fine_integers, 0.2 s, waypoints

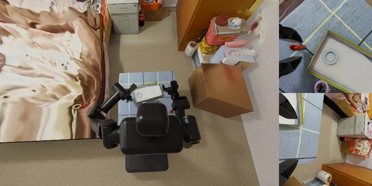R 471 -234 165, 79 10 -60, 14 -99 2, 94. L 373 146 71, 12 -13 -98, -75 -67 -1, 37. Camera -38 59 1440, 32 -1 -95, -5 -100 -1
47129,-23362,16469,-27581,-2091,-13850,9440,37332,14638,7126,27968,-12549,2548,3691

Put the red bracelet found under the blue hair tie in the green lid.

47129,-23362,16470,-27581,-2091,-13850,9440,36656,15613,6779,28025,-12383,2520,3608
